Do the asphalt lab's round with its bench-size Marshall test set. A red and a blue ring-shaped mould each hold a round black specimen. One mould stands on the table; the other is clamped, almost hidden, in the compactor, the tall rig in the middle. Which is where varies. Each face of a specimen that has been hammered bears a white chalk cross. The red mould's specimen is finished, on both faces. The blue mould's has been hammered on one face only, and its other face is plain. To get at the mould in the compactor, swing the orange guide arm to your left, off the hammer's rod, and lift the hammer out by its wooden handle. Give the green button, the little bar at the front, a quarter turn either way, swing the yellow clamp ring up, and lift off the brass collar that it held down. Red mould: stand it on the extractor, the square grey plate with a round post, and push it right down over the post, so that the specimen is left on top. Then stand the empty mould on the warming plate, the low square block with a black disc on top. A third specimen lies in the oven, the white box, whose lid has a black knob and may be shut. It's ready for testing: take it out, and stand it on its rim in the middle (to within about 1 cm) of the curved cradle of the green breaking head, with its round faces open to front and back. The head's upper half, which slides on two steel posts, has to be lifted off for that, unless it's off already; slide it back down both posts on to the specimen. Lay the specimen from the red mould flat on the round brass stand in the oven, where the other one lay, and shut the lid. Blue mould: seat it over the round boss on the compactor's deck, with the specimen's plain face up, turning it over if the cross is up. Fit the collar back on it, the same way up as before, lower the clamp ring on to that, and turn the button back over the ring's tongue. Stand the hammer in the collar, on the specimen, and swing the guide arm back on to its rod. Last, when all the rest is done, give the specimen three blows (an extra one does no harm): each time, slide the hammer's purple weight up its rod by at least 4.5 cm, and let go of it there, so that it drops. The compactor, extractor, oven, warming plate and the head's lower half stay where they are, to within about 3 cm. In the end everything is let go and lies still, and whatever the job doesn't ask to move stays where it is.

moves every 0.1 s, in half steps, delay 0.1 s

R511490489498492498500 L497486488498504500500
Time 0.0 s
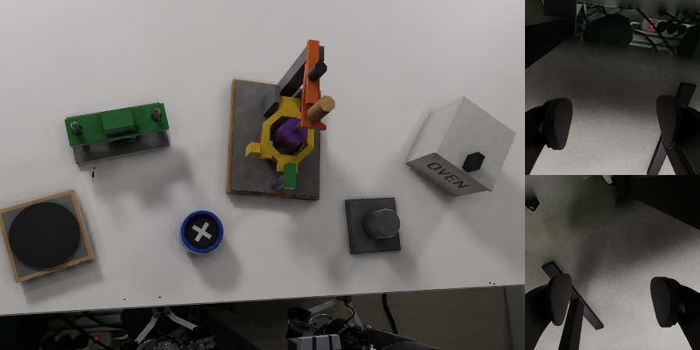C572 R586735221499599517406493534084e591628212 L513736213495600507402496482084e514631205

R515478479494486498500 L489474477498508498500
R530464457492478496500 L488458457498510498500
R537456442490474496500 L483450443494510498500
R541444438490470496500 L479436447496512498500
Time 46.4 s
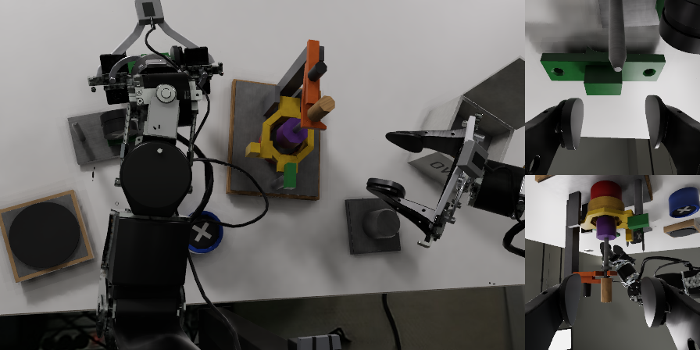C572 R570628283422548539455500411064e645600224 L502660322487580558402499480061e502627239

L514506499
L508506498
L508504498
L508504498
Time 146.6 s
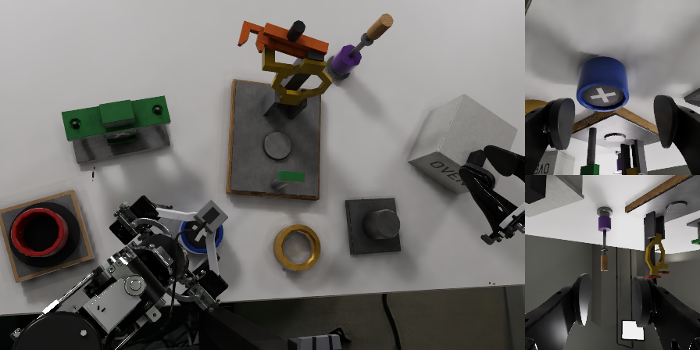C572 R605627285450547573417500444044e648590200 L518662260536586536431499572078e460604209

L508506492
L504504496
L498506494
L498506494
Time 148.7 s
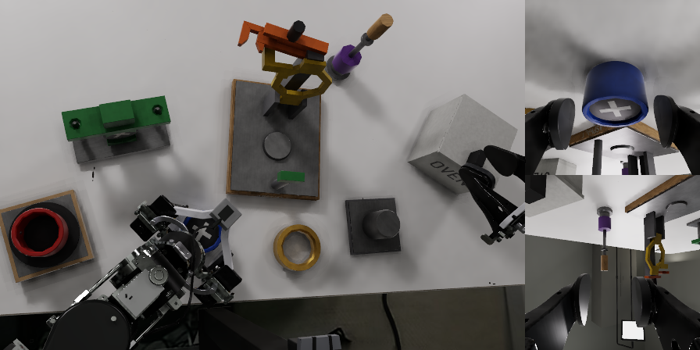C572 R605627285450547573417500444044e648590200 L523670261536586535430500572066e466611210

L498510490496500502479
L498510490496500502484
L498510490496500502484
L498510490496500502484
L498510490
L498510490
L500486498498500500490
L504464508502500498490
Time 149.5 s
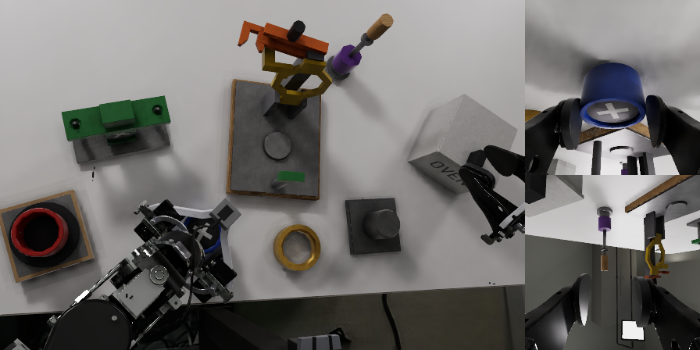C572 R605627285450547573417500444044e648590200 L522670261536586535430500571062e466611210

L502462508
L499462516506500498490
L495478514
L495486512
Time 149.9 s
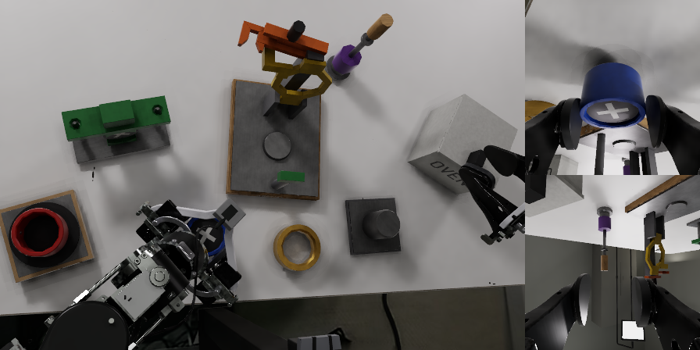C572 R605627285450547573417500444044e648590200 L523666260537587533430502572062e465610210

L498490510
L498490510
L498490510
L498490510
L498490510
L498492508
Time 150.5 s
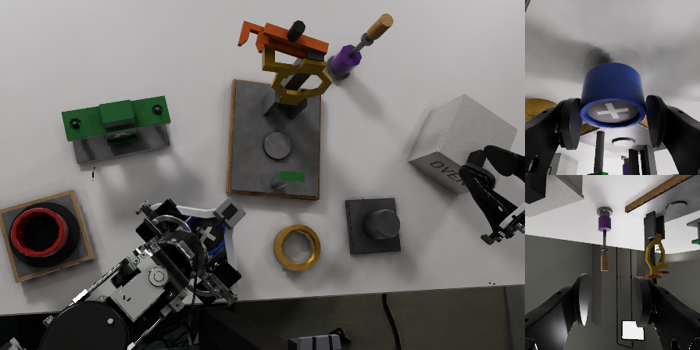C572 R605627285450547573417500444044e648590200 L523665261537587534430501572062e465610210

L498496506
hold
hold
hold
R473488485497494514535 L510486504509504482490
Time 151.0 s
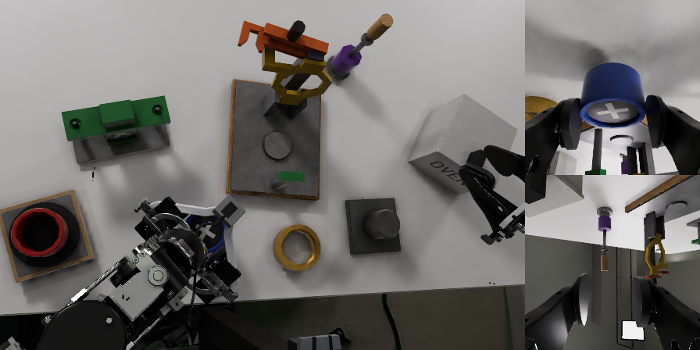C572 R605627285450547573417500444044e648590200 L523665261536586535430501572062e464608210

R448476467493486528535 L518472505518508467490
R412456450488476547522 L520452501527510449490
R395440445485472559505 L520438497529514439490
R381434438485468565500 L518416491529516429490
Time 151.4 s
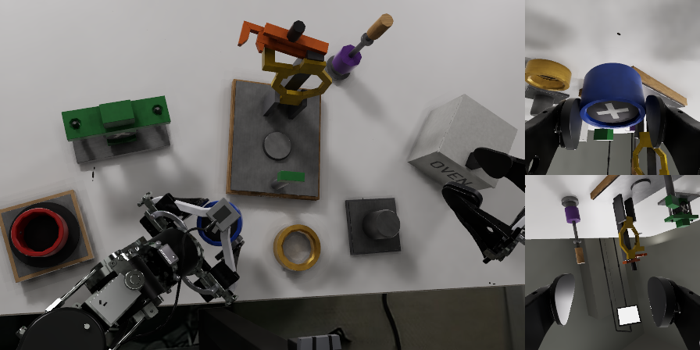C572 R590619277429534562429472435079e648590200 L529654264567559545439509578062e461604207

R377432434485466567500e499514522 L514402491532518427490
R377428434485466571500e493530530 L515382487532520423490
R377428434483466571500 L515368487532520421490
R391434445487470563500 L515356483532522419490
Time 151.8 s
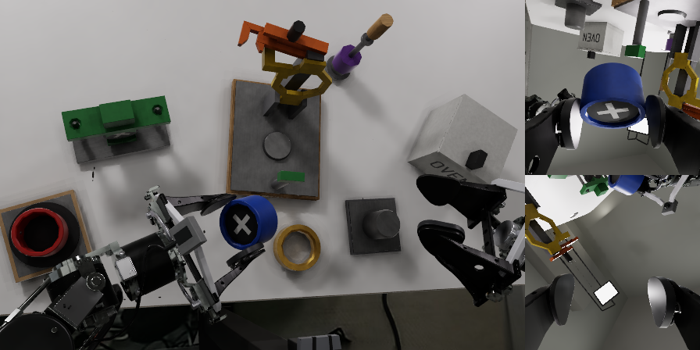C572 R567607264409502542466437430079e646595204 L533630262591505541459517590062e459601206

R402438451491474558500 L515352481532524419490
R434456467494482540500e471546527 L521358487530524427490e514528539
R455470478495488528500e487524527 L522370493529524437490e515530553
R475482487499492514500 L522406495524522459490
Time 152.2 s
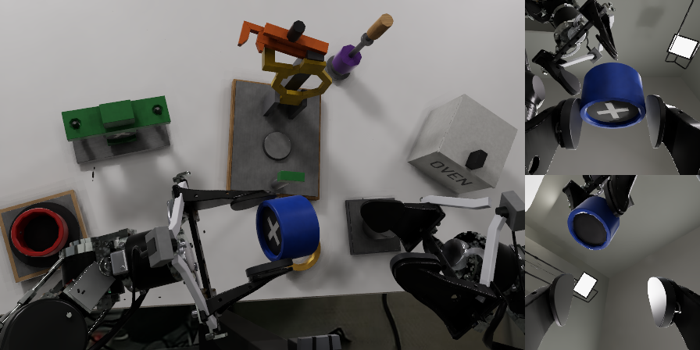C572 R553599257408477531496426432079e640605207 L536604258587456521483512598062e461605210

R481488489502494510500 L520434501517516475490
R488490495502498506500 L516464503509510488490
R492494498e509494520 L512476503506506494490e494492536
R496496498e513490521 L506486502e491488528
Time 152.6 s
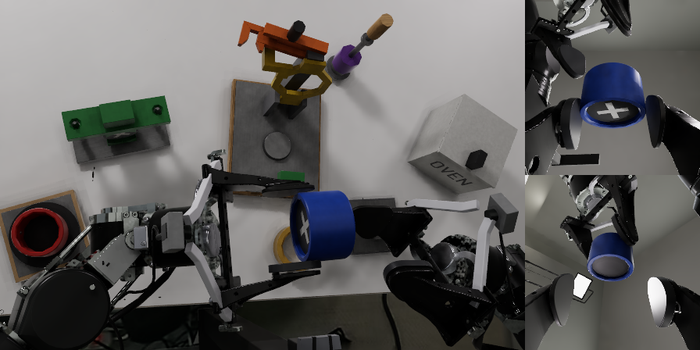C572 R551597256409472530500426433079e640606209 L539596259584447510491504599062e463607216

L500490500
L496492502
L498494500496502494490
L498494500496502494490
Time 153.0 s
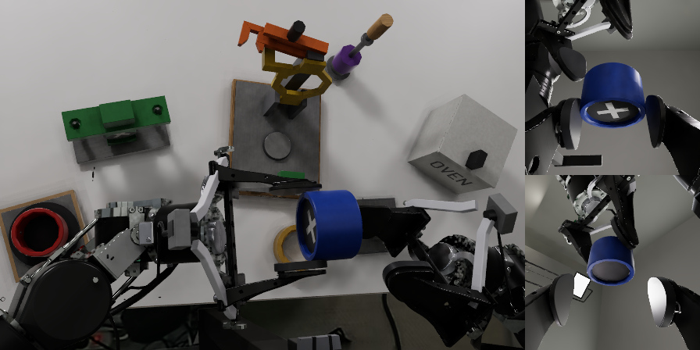C572 R551597256408473529500427432079e641605211 L540595259584447508492503600062e462606219

L498494500
L498496500
L498496500
L498496500
L498496500
L498496500
hold
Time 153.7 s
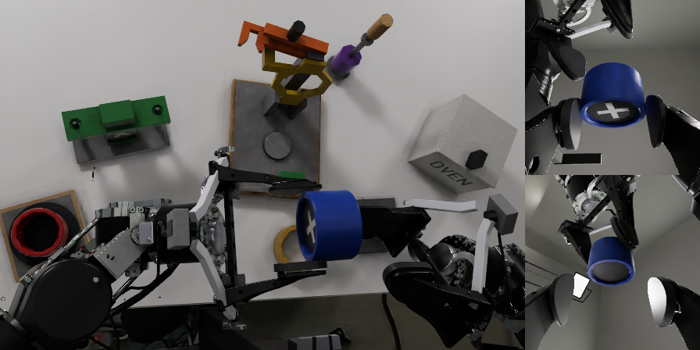C572 R551597256408473529501427432079e641605211 L539595259584446509492504600062e462606219

hold
hold
R480494509496498500500
R459486516492498500500
R453480514
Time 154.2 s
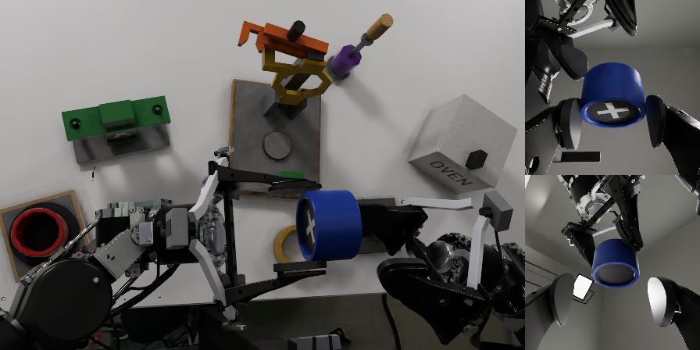C572 R548598258407477530498424435079e640606213 L539595259583445509492504600062e462606219

R458478508502496504500e474526539 Le487482519
R468484506e482516533 Le485476525
R478486505
R488490503502500502465 L496498504
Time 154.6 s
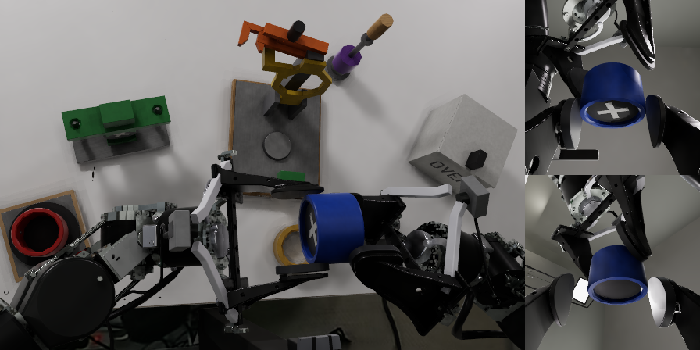C572 R542595259407476528500425434079e636610218 L540595258583444509493505600062e461604221

R494494500502500502465 L498500504
R496498500500500502478
R496500500500500500484
R498502500500500500484
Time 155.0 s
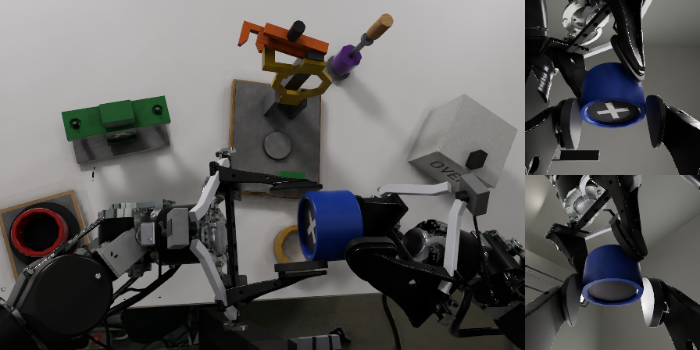C572 R541594259408475528500425434062e635611219 L539595259583444509493505600062e460604222

R498500500500500500484
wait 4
L500500500502500502519
L500500500502498502519
L502502500502498502515
R502482498502500508490 L502510498
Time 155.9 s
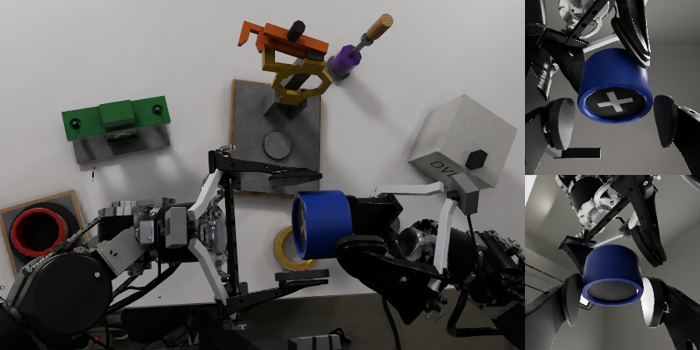C572 R540597259406479528497425434062e635611219 L539593259582443508492504600079e460603222

R502484500502500508490 L502510498
R500490498 L502510500
R500492500 L502510500
R502494502 L482526497498502506500
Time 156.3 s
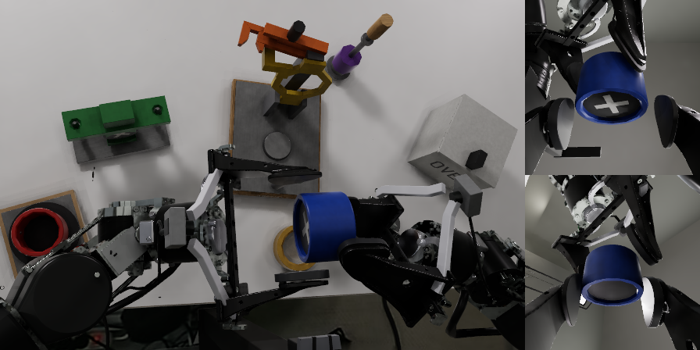C572 R540596259407477528499425434062e635611219 L539593259582443508492504600080e460603222

R502494502 L460544494498502508500
R502494502 L460550498498498510500e482472501
R502494502 L468542498498496508500e484474505
R502494500e508492510 L480532497498500508500
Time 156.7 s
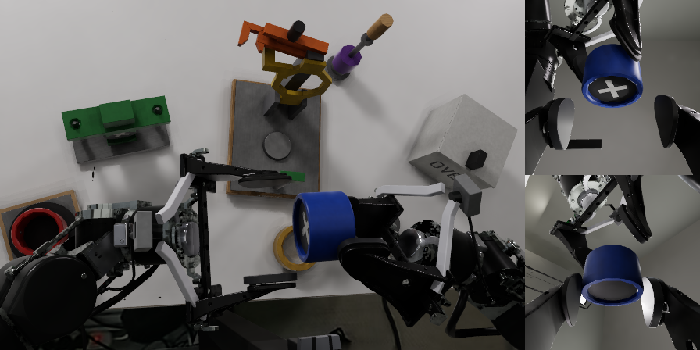C572 R540596259407477528499425434062e635611219 L532598258581442508493503600080e458600222

R502494500e509492512 L486524497498500508500
L494520496500500508500
L500516496498500508500
L502514498498500506500
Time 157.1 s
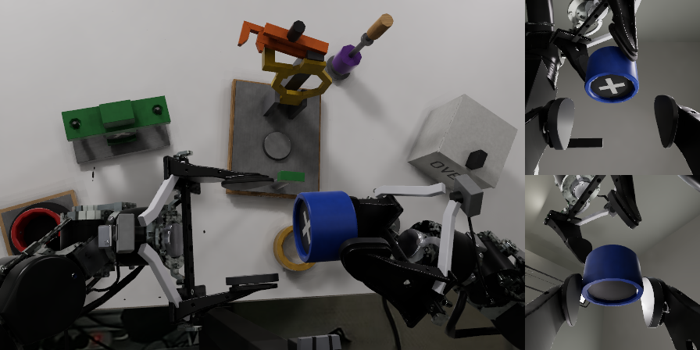C572 R540595259407475528500425434062e636611220 L529599258582443508492503600080e457599222

L502514498
L504514496498502506500
L504514496498502506500
L504514498
L504514498
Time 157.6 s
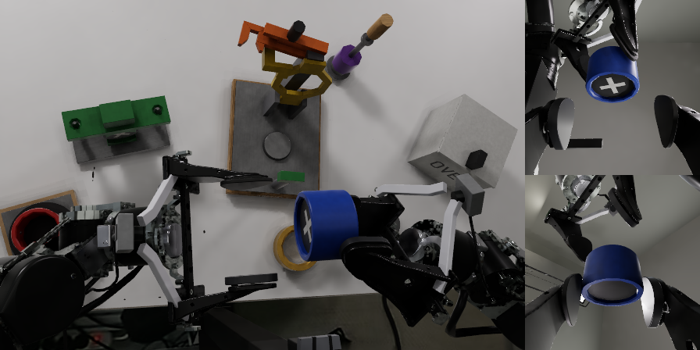C572 R540595259408475529500425434062e636610221 L529599258582443508492503600080e457599222

L504514498
L504514496
L504512496
L502510498
L502508498
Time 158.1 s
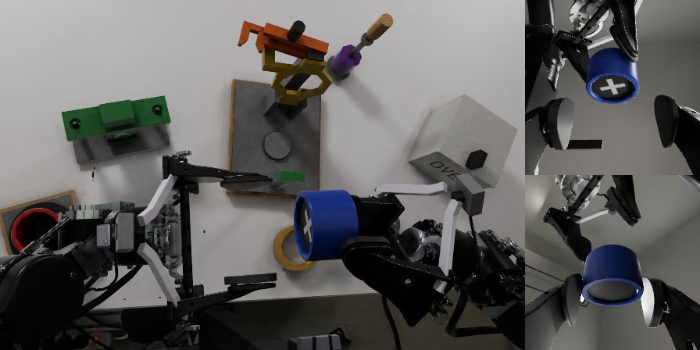C572 R540595259408475529500425434062e636610221 L529600258582444508492503600080e456598222

L504510498
L504508496
L502508496
L502508498
L502508498
L504508496
L504508496
L502508498
R500498500 L504532502495494520500
L506554506490490536500
R505518530497504482490 L504588508483484557500
R511536563494508466490 L502612510478480573500
R523558599493516440490 L499622512478478583500
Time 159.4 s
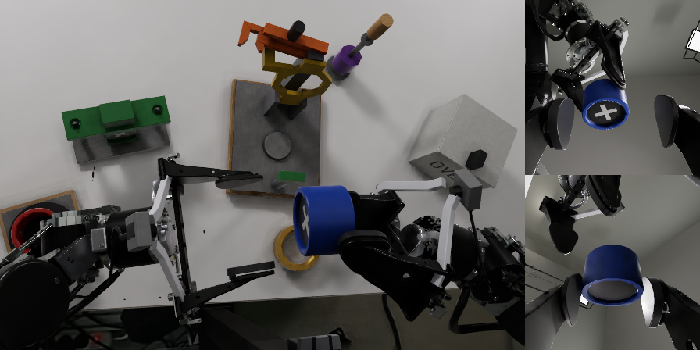C572 R541599264406486531491423437062e637608225 L531615261595477521479506598080e454594220

R530568620492520426490 L497620516478478585500
R539568608496526420490 L499604512480480573500
R540562590498530422490 L502590508485484563500
R529562563500532426490e463510564 L504562506490490544500
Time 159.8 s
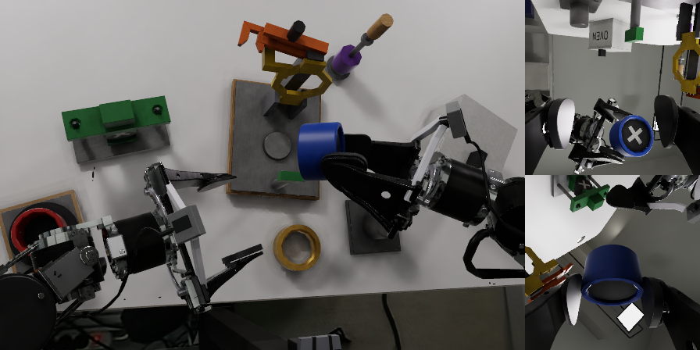C572 R549615284421540547439438450062e638604238 L530636265588532536462503592080e453590219

R519560553499532430490e442520573 L504538504493494526500
R498546536498528450490 L504526502495496518500
R491538528498524460490 L504522500495496514500
R489538523500522464490e382586494 L504512498498498508500
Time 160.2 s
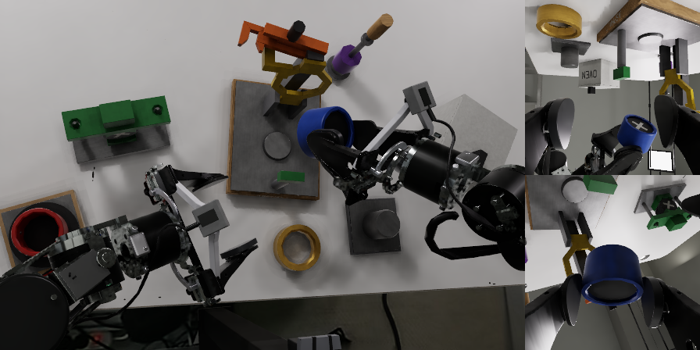C572 R553627291455568558411472464062e627609247 L530642267581545538457500591080e453591220

R485544515495526472490e383576484 L504508496
R478574509484526467490 L502506494
R481598513478526459490 L502506496
R483610511471514469490 L502506496
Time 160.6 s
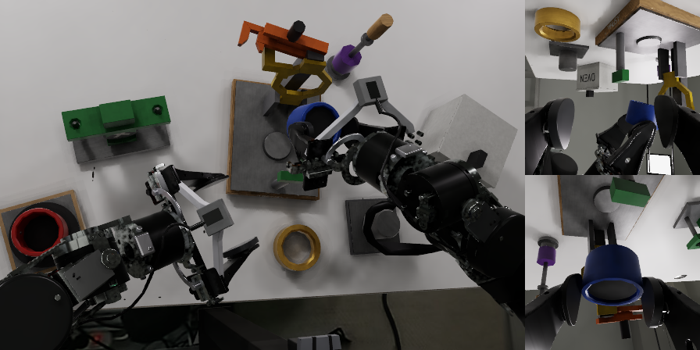C572 R552641295486580559402497480062e609619247 L530642267580546538457499590080e453592220

R484612501465504484490e437522485 L500506496
R496588504474504493490e455522476 L500506496
R496562500484506499490 L500506496
R494536498492504502490 L500506496
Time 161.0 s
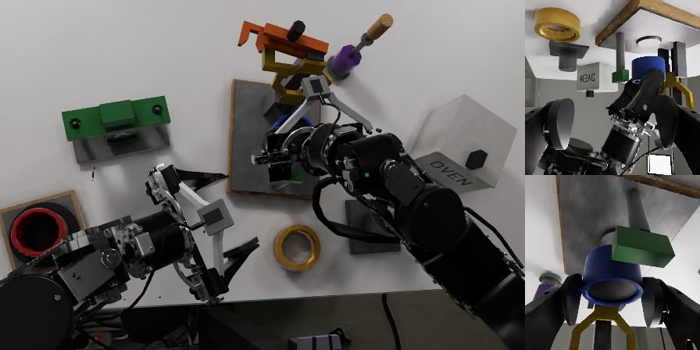C572 R550658296492589545402501480062e600622246 L530642267580546538457499590080e453592220

R498522500496504502490 L500506496
R502510500 L502506496
R502506498496506500490 L502504496
hold
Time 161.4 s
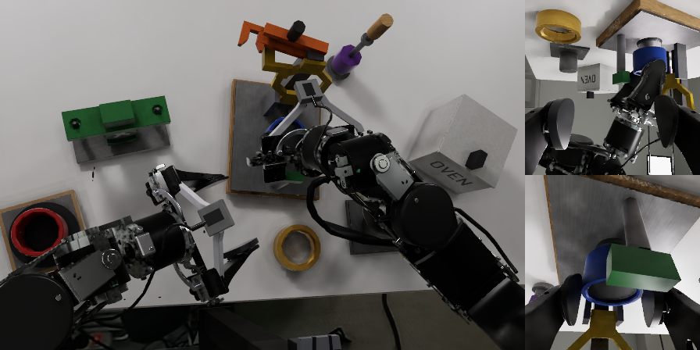C572 R550661296491589544402500480062e599623244 L531642266580546538457500590080e453592220

hold
hold
hold
hold
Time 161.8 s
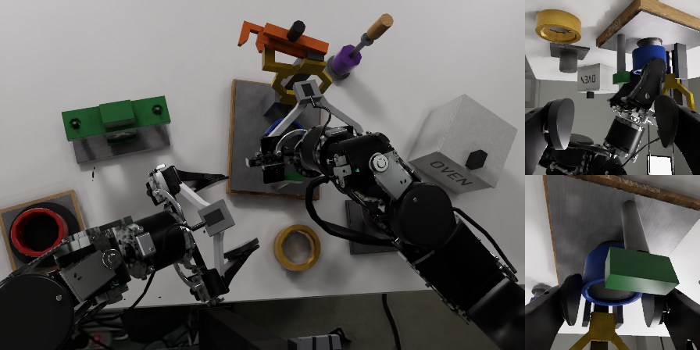C572 R550661296492590543402500481062e598623244 L531642266580547538457499590080e453592220

hold
hold
hold
R496504500502500502490
R494510498504498504490
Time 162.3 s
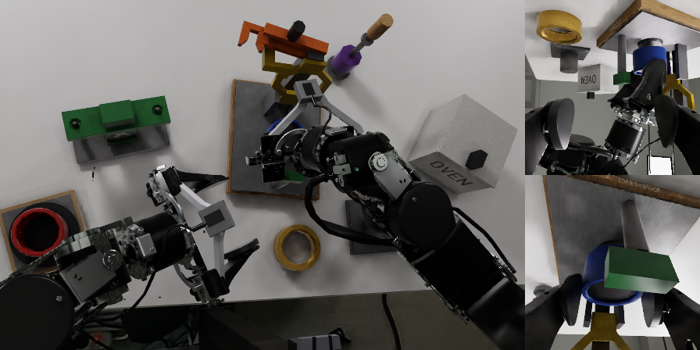C572 R550661296492590544402500482062e598623244 L531642266580547538457500590080e453592220

R494514496
R496518494
R498518496
R498516498e491508484
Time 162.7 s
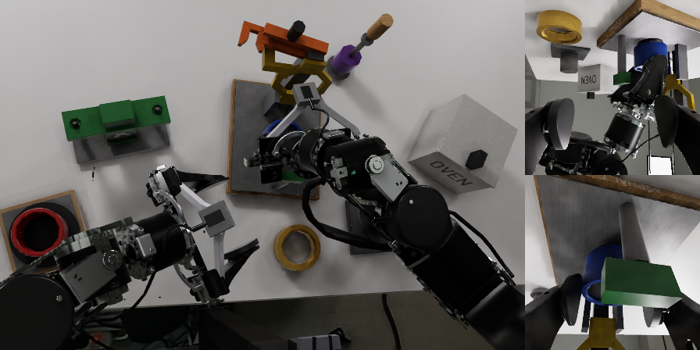C572 R549663297491589545402499482062e598624243 L531643266580547538457500590080e453592220

R496510500e489506487
R496506502
R496508500
R498512496
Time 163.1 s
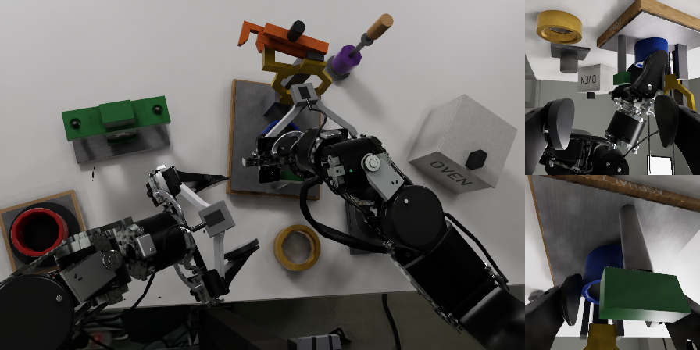C572 R549665297491589544402499482062e597624242 L531643266580547538457500590080e453592220

R498510494
R496508496
R496506498
R496506498
R496506498
R496506498
R496506498
R498506496
R496506496
R496506498
R496506498
R496506498
R496506496
R496506496 L497478522
R496506496 L494456542500496500500
R496506498 L495432568506492500500
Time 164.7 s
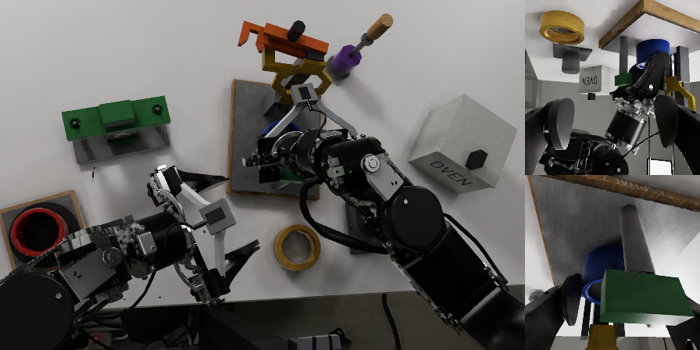C572 R549665297491589545402499482062e596624241 L531640268580547537457502590080e453591221

R496506498 L494426576508492500500
R496506498 L497438562508494498500
R496506496 L496456544506496498500
R498506496 L497472528
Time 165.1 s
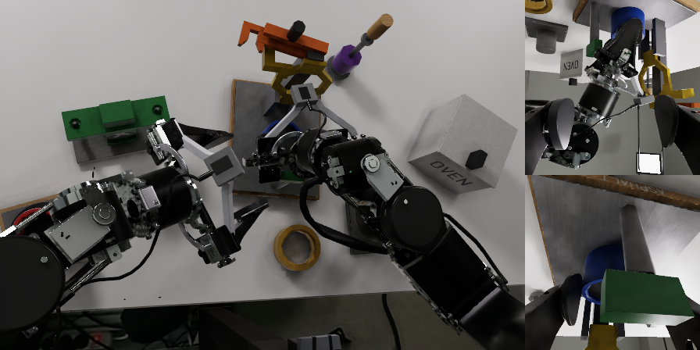C572 R549665297491589545402499482062e596624241 L530630279578547541453501588080e453590225

R496506496 L497478524504498500500
R496506498500498500518 L497486518
R498506498500498500518 L498492510
R498508492498498500514 L500494508
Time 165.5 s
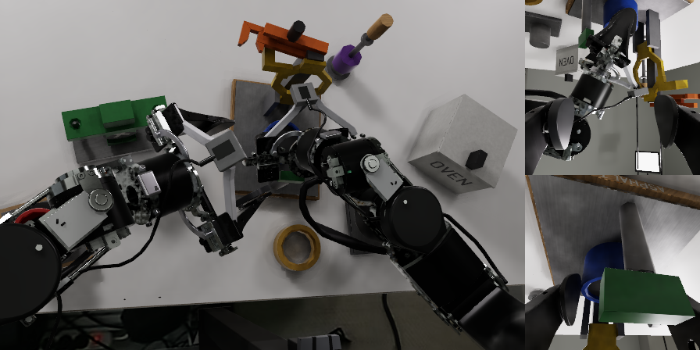C572 R549665298490588546402499482077e596624241 L530628281578547542453500588080e453589226

R500510490 L500494506
R500510490 L500494506
R500510490 L498494506
R501510488 L498494506
R507480476494500498500 L498494506
R512448467492502496500 L498494506
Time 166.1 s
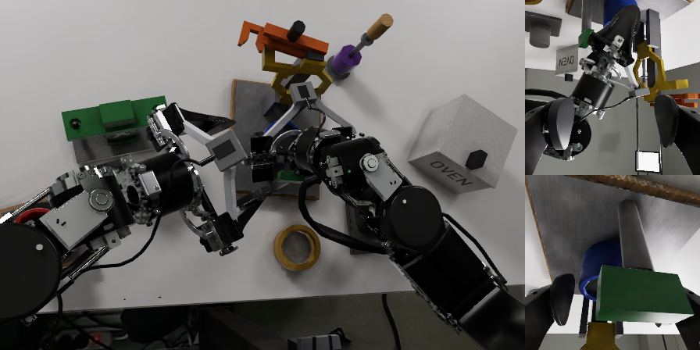C572 R549664296491589545402499482078e597624240 L530628281578547542453500588080e453589226

R506476424496490498500 L498496508
R503522388502480498500 L498496508
R516552345502480498505e541526356 L498494506
R526550331506486500505e545514322 L498494506
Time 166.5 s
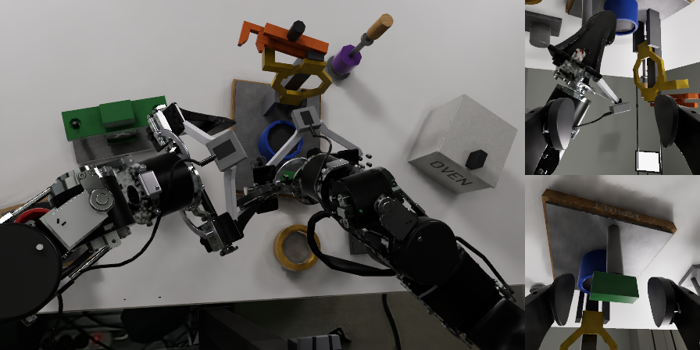C572 R549660282487586549404501474080e602625230 L530628281578547542453500588080e453590226

R538540344506490502500 L498494506
R549538358504488500500 L498494506
R549526402504492498500e552466384 L498494506
R543520430502496498500e531468407 L498494508
